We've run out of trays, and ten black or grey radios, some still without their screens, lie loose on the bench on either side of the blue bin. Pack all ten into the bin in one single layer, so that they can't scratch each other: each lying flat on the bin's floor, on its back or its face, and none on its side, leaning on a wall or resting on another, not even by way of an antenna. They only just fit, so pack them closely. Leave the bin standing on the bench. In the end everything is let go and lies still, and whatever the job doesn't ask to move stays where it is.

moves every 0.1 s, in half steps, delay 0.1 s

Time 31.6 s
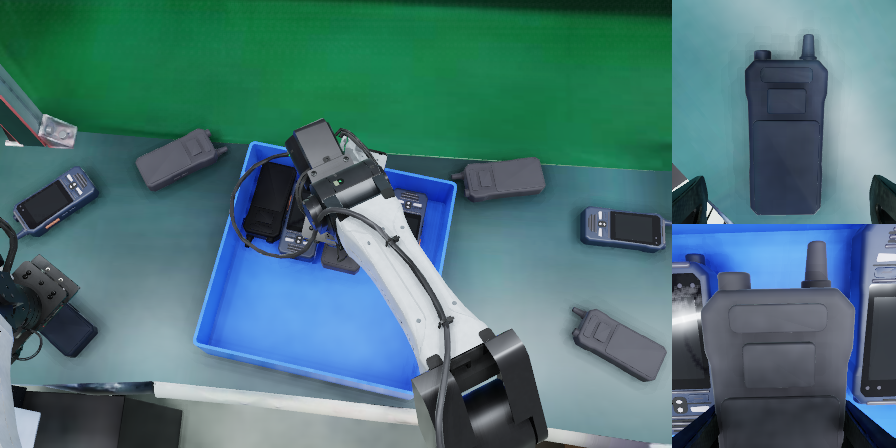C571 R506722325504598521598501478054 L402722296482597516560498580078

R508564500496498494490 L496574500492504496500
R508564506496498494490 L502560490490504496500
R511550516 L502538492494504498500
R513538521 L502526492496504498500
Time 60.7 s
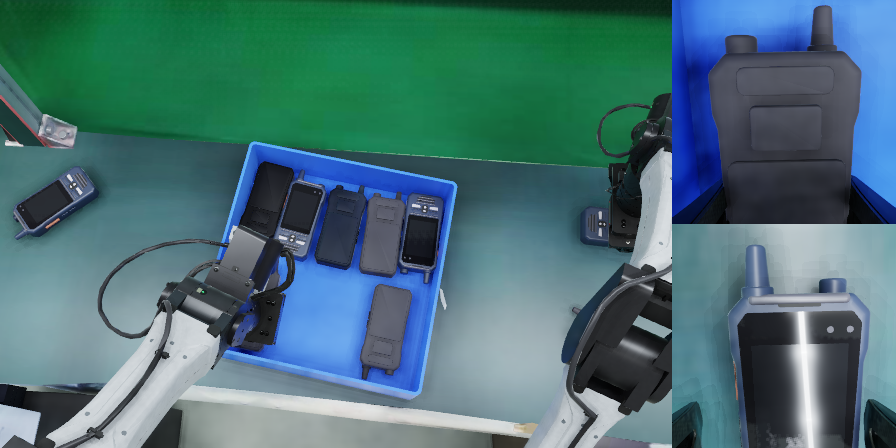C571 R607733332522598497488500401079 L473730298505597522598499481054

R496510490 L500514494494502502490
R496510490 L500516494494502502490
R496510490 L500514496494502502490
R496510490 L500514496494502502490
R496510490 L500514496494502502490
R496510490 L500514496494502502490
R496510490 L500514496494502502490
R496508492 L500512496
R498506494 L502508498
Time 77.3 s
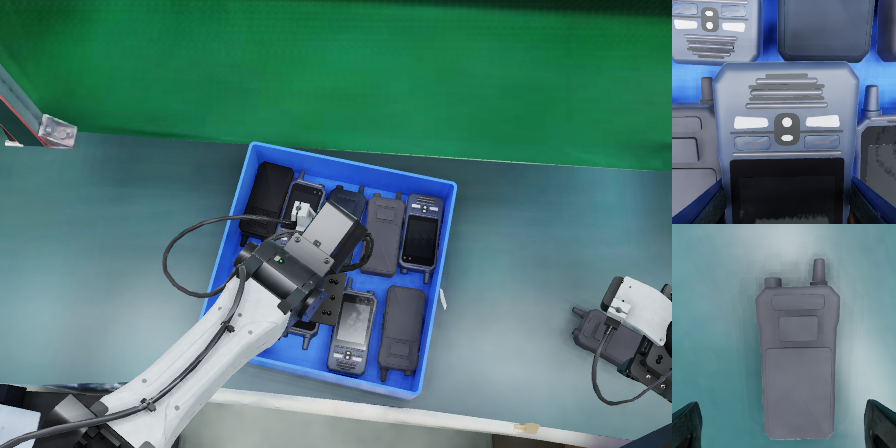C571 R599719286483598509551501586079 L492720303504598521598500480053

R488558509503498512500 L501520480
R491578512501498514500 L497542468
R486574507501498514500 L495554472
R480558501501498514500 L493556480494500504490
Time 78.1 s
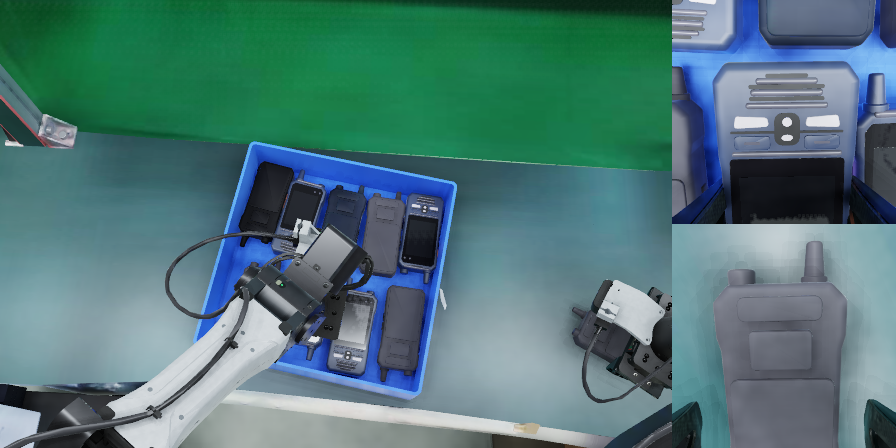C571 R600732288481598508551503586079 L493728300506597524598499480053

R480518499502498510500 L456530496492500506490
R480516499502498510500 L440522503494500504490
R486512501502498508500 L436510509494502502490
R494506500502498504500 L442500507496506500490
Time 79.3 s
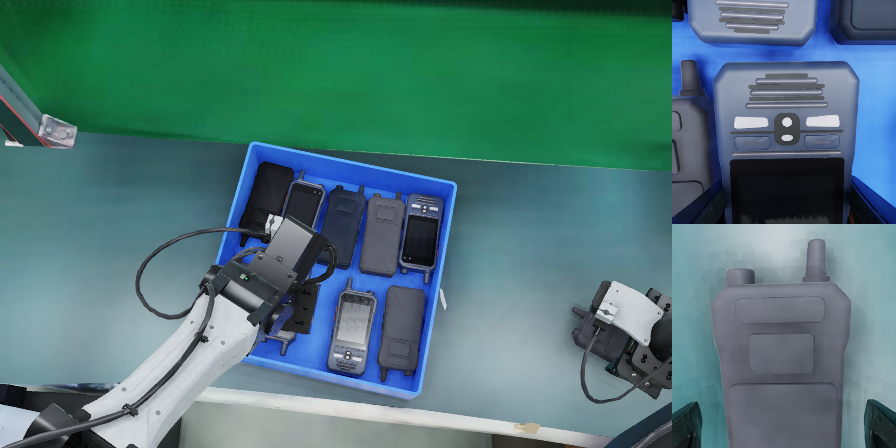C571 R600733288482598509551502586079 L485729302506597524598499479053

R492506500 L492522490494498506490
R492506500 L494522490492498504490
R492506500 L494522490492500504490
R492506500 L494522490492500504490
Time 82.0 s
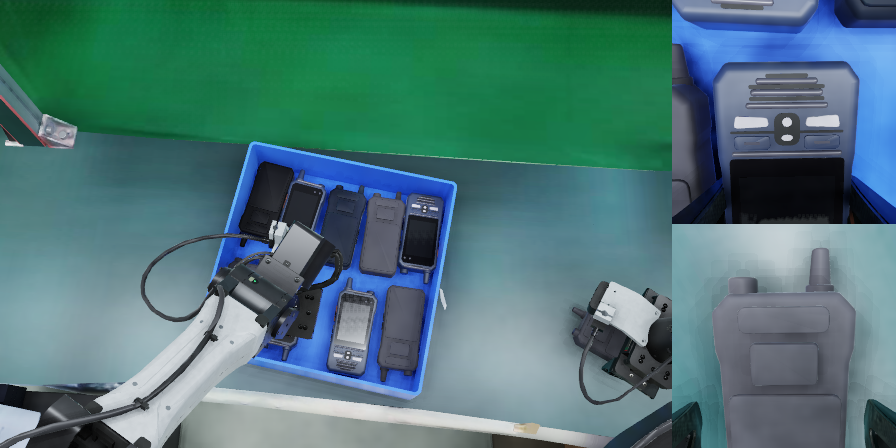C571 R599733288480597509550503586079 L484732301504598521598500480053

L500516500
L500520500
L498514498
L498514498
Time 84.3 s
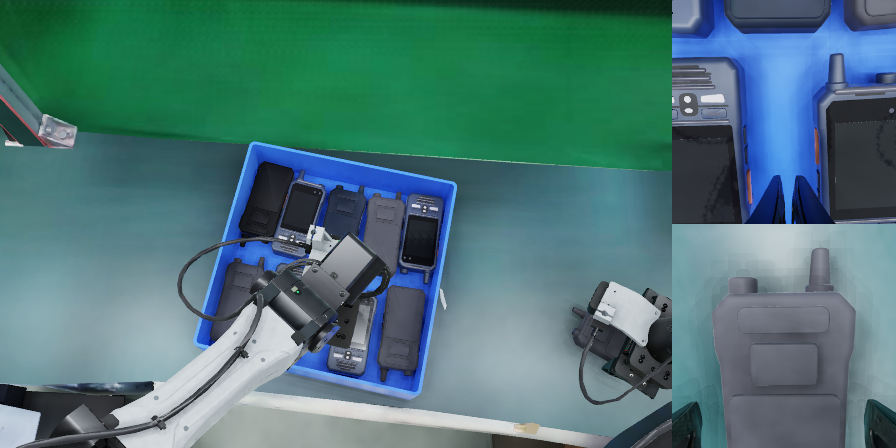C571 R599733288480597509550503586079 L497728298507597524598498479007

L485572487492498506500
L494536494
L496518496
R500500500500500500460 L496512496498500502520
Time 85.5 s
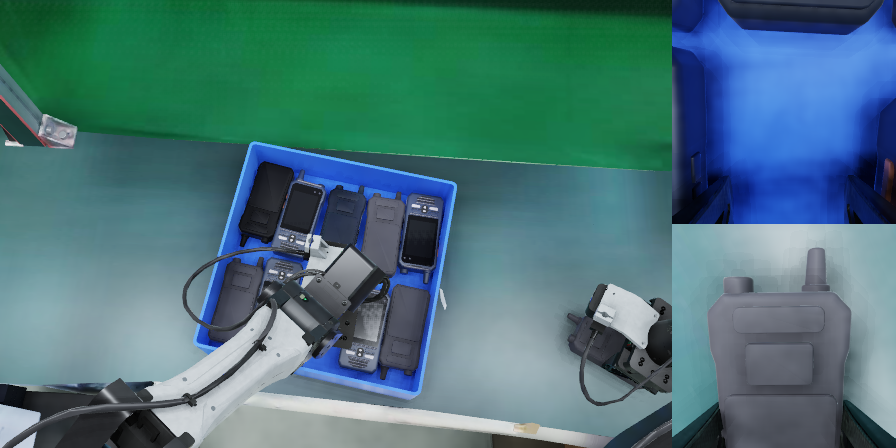C571 R596724285473596503550511586054 L496735299503597525599501485054

R447314532513526483490 L499518482490510502490
R391354533513546483490 L499502482490510500492
R357402533511562487490 L499482486492508500500
R331450522506574496490 L496424490492506500500
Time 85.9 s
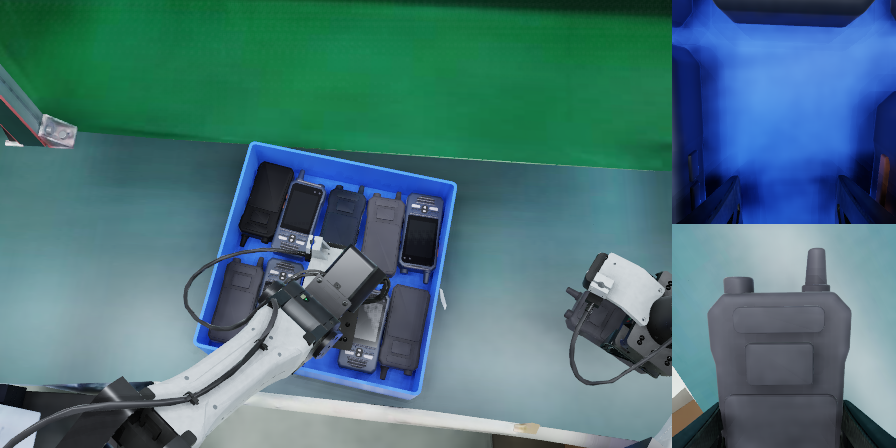C571 R577704291482598512562502578054 L495735296501598521598503483045

R324476512500584502490 L492366496494506498500
R328484510498592502490 L472320535506506490500
R334484508498596500490 L445304561513504485500
R340486511500600498490 L395352577509504488516
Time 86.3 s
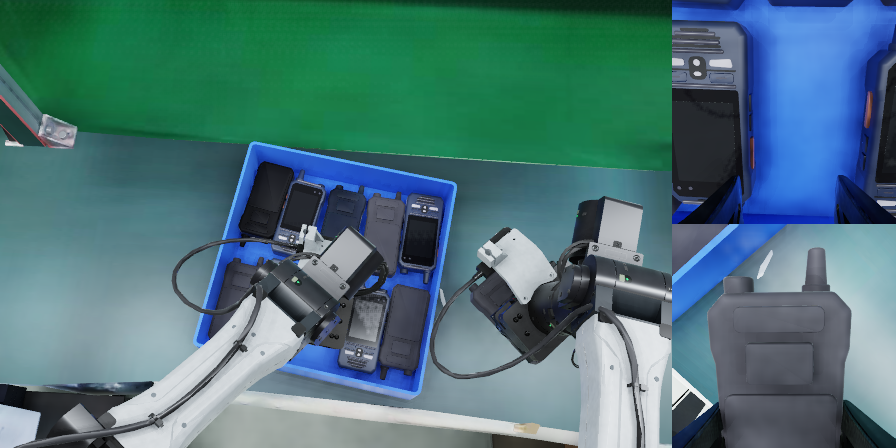C571 R545704293487598514582503557054 L487711300500598518599503484049

R344488513502604498490 L370402580508508490516
R343504519506606500490 L352442585506512492526
R341518533510606502490 L348452587508514490519
R342536545514602503490 L346458593511516487510
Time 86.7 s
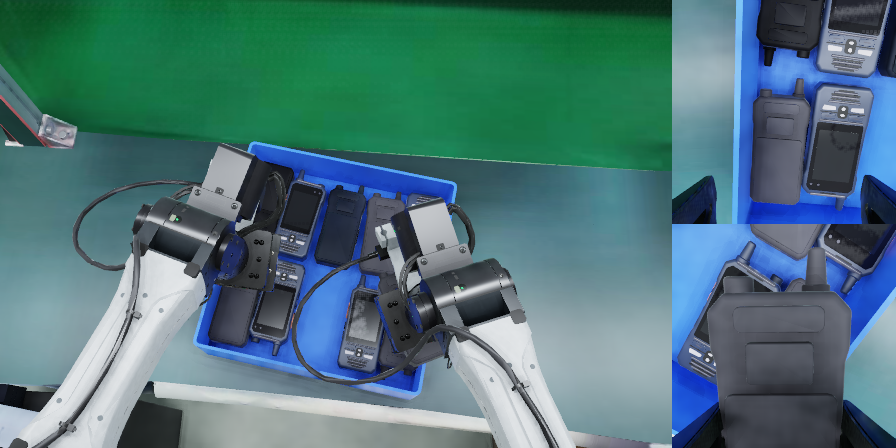C571 R518708293493599514596503527054 L463702313501598522600501490078

R344544549518598505490 L344472593511516487500
R386536539516582503490 L365502574506520492500
R425522529514566501490 L387524561504522496500
R477506519512546497490 L439530533498524500500
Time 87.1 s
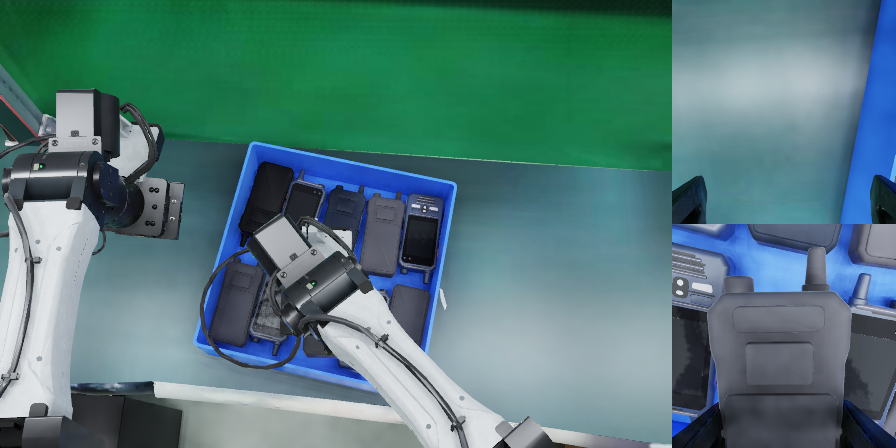C571 R496721295502599515599500489054 L435705326504597522599499489079

R499500514512530495490 L477528513494524502500
R505490514512518495490 L498508506498518502500
R503488514512510497490 L500496506502512500500
R503488512512506497490 L500492506502508500500
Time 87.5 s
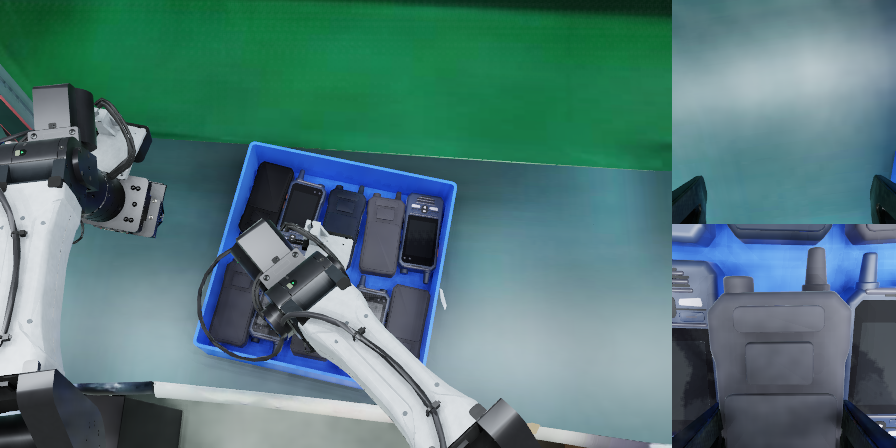C571 R496722296503599515598500480054 L433708327504598519598500483079

R503488512510504496490 L500492506502506500500
R504488510510502496490 L498492506
R502486510510502496490 L498492504
R502486510510502496490 L498492506
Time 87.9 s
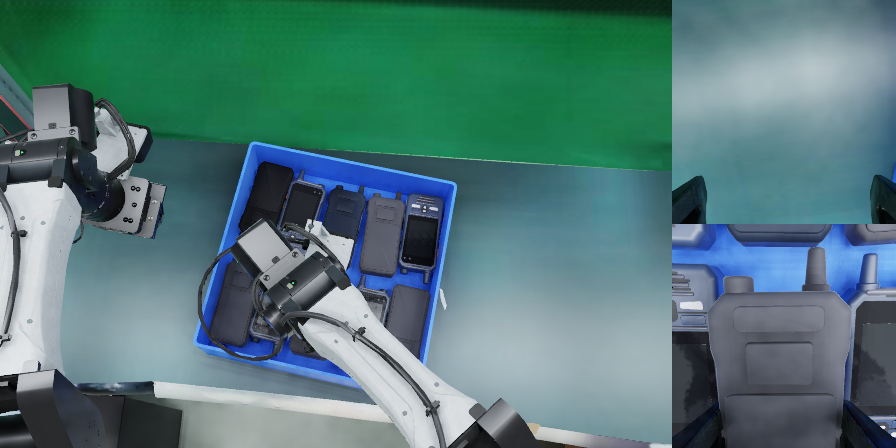C571 R496722296504599516598500480054 L433708327504598519598500482079

R502486510510502496490 L498492506
R502486510510502496490 L498492506
R502486510510502496490 L498492506
R502486510510502496490 L500492506
R502488510510502498490 L500492506
R502488508508502498490 L500492506
R500488506 L500492506
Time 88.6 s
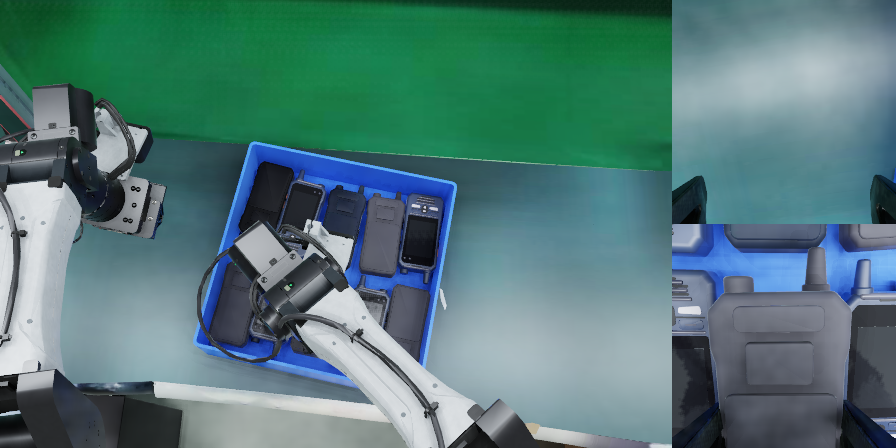C571 R496722296506598518598498480054 L433708327504598519598500481079

R498490506 L500492506
R498490504 L500492506
R498490504 L502494504
R498490504 L502496502
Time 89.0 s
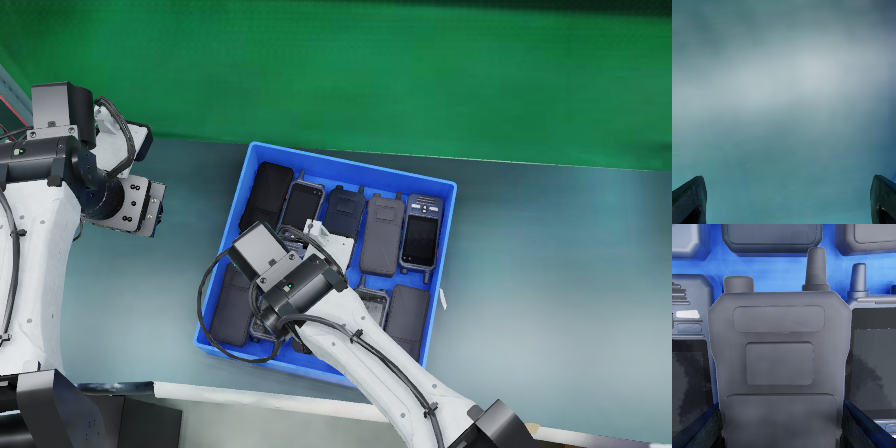C571 R496722297507598518598497479054 L433707327503598520598501481079

R498490504
R496490504
R496490504
R496490504
R496490504
R496490504
R496490504
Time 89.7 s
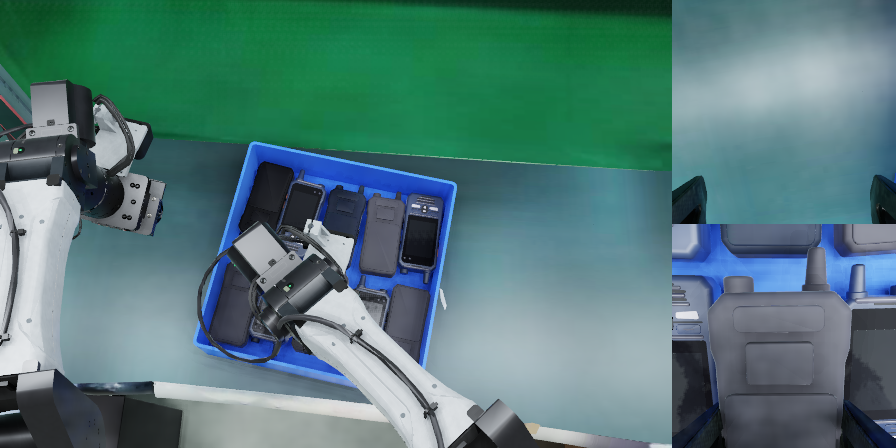C571 R496722297507598519598497479054 L434707328504598521598500480079

R496490504
R496490504
R496492502
R498492502
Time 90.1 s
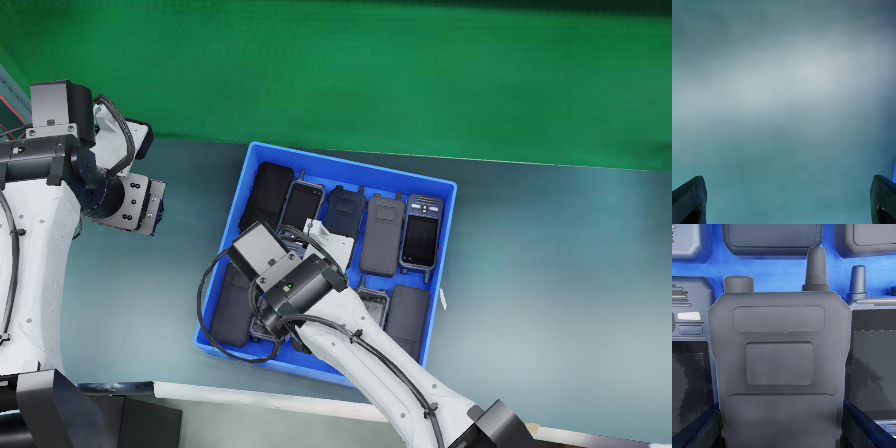C571 R496721297507598519598497479054 L434707328504598521598500480079

R498494502
R500494502
R498496496
R496498492
R491510484
R491524478
R499538480
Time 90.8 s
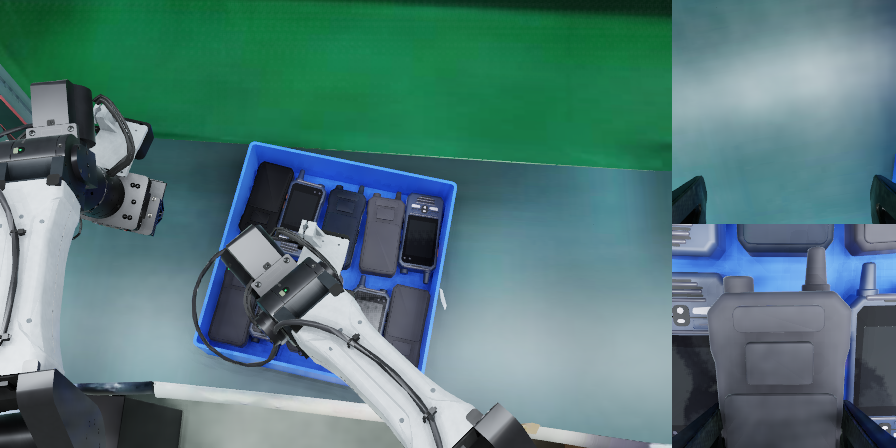C571 R493721296504598522598500480054 L434707328504598521598500480079

R511546481
R513540487496502498490
R513536487494502496490
R513530487494502496490
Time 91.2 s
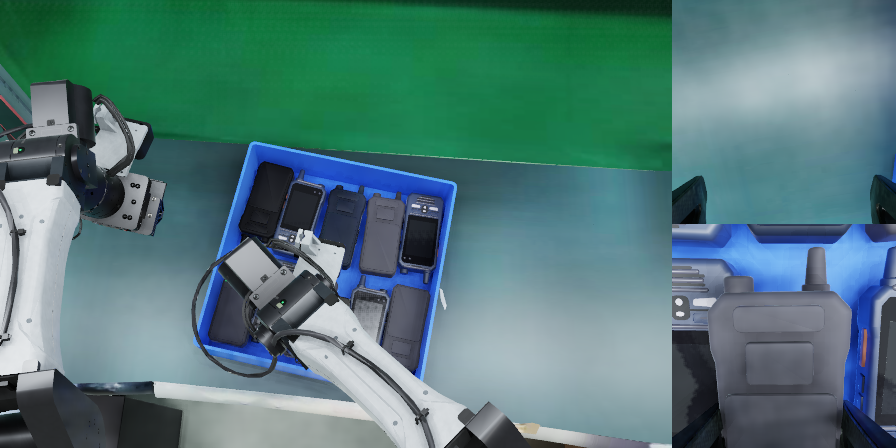C571 R493725295504597522598501480054 L434707328504598521598500480079

R514530489494502496490
R513530487494502496490
R513528487494500494490
R513526487494500494490
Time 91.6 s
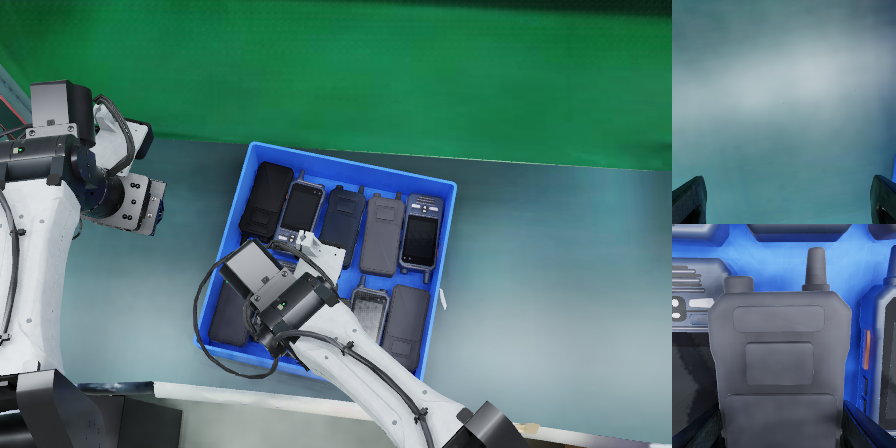C571 R493726295503597522598501479054 L434707328504598521598500480079

R513524487494500494490
R513524487494500494490
R513524487494500494490
R513524487494500494490
R513524487494500494490
R513524487494500494490
R514524489494500494490
R512524489494500494490
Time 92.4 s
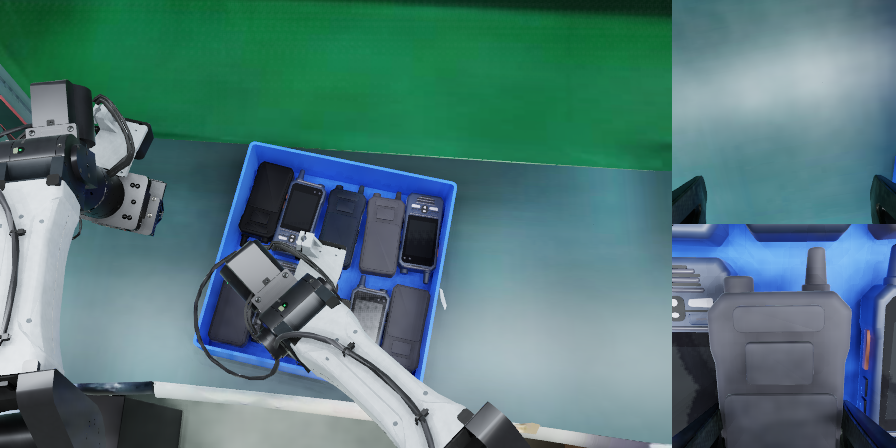C571 R493726295503597523598502479054 L434707328504598521598500480079

R512522489492500494490
R512522489492500494490
R512522489492500494490
R512522489492500494490
R512522489492500494490
R512522489492500494490
R512522489494500494490
R510520492494500496490
R512522489494500494490
R512522489492500494490
R518516489492502494490
R524512489490504492490
R528510491492504494490
R530508493492504494490
R528512491490504494490
R526514489492504494490
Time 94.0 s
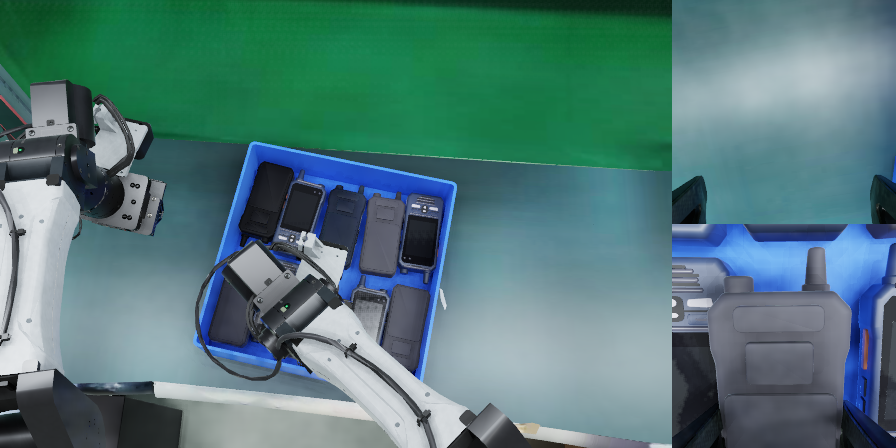C571 R493726295503597523598502479054 L434707328504598521598500480079

R521526485490502492490
R517536481488498491490
R515538481488498491490
R517538481488500491490
R511528487492500494490
R508518492496498496490
R508520492494498494490
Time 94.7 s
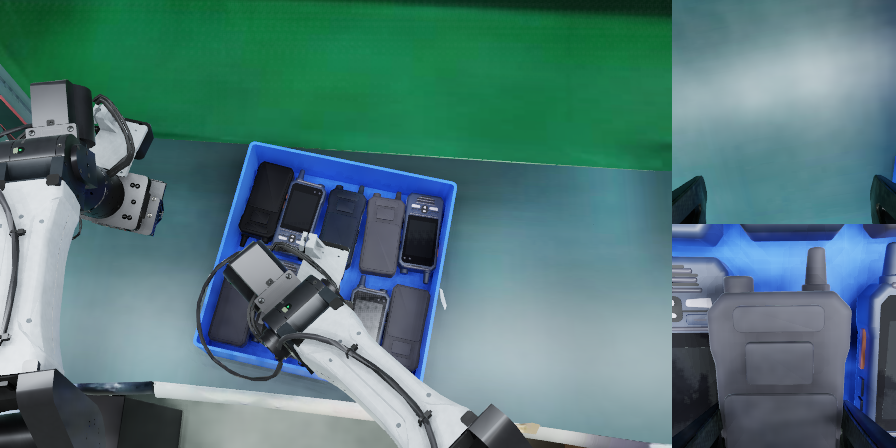C571 R494726295503597523598503479054 L434707328504598521598500480079

R512520489494500494490
R510520492494500494490
R510520492494500494490
R510520492494500494490
R510520492494500494490
R510520492494500494490
R510520492494500494490
R510520492494500494490
R510520492494500494490
R510520492494500494490
R510520492494498494490
R510520492494500494490
R516520493494500494490
R524520495494502494490
R528522497494502494490
R532524497494504494490
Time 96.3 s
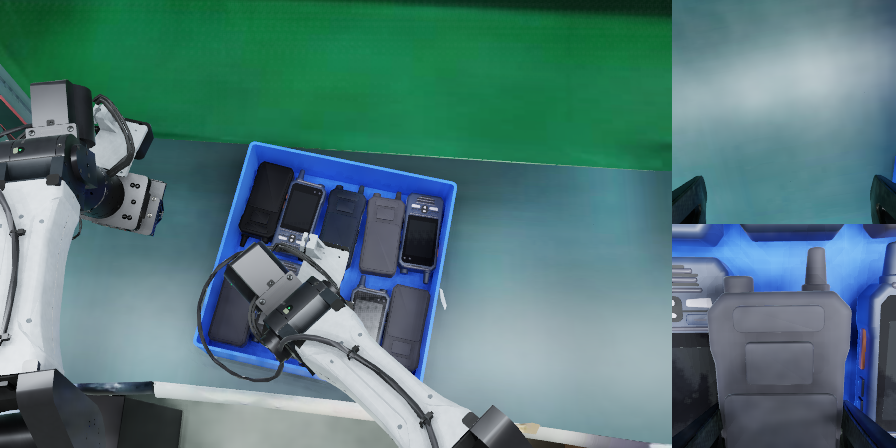C571 R494726295502597524598503479054 L434707328504598521598500480079

R530530495492502492490
R528536495492502492490
R524540491492500490490
R519546485491498488490
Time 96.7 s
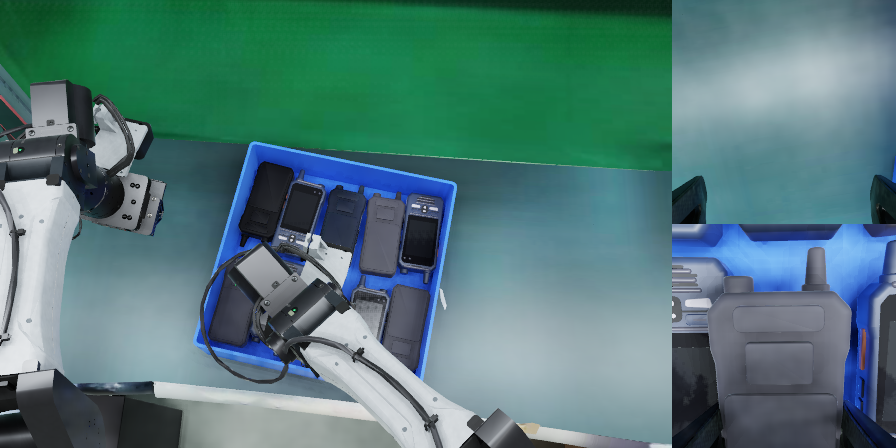C571 R494726295500597524597505478054 L434707328504598521598500480079

R519544487491498488490
R520544489491498488490
R520544489491498488490
R520544489491498488490
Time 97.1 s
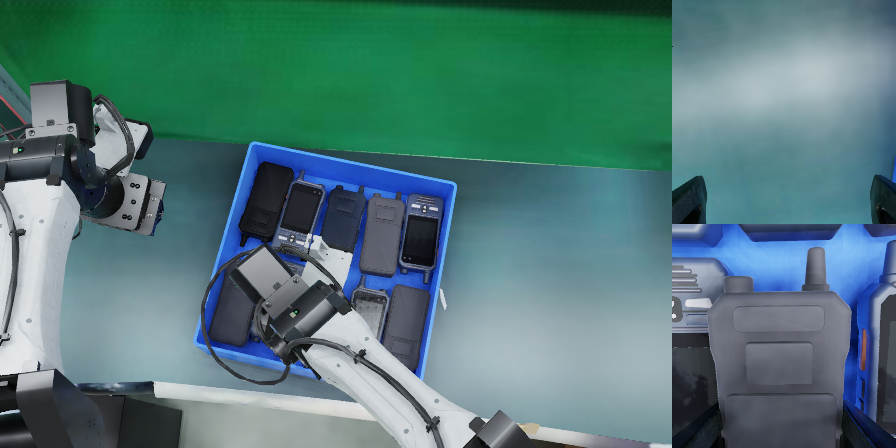C571 R494726295500597525597506478054 L434707328504598521598500480079

R520544489489498488490
R520544489489498488490
R517544487489498488490
R517544487489498488490
R517544487489498486490
R518544489489498488490
R520544489489498486490
R519544487489498486490
R519544487489498486490
R521546487489498486490
R521546487489498486490
R500500500500500500490
hold
R504506498
R504506498
R504504498
R502502500
R500500500500500500490
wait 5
R500494500
R500488500
R500480500
R500470502500500498490
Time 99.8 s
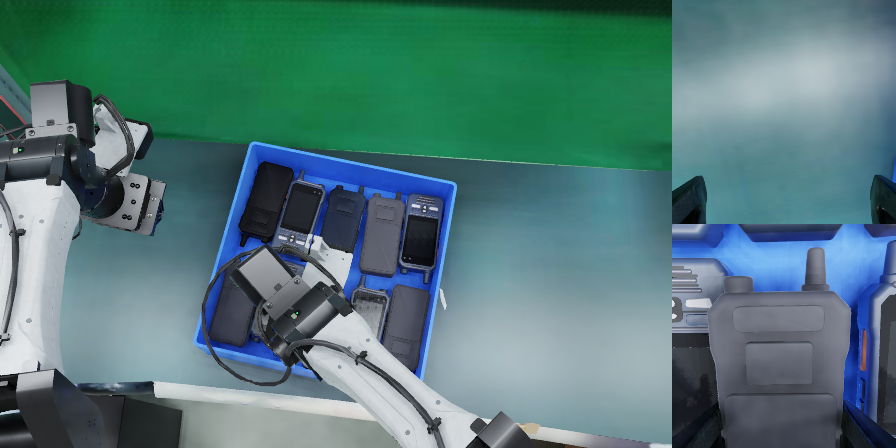C571 R495726294501597523597504478054 L434707328504598521598500480079

R504470500496498494490
R494468510498496496490
R483466521
R485466521506496502490
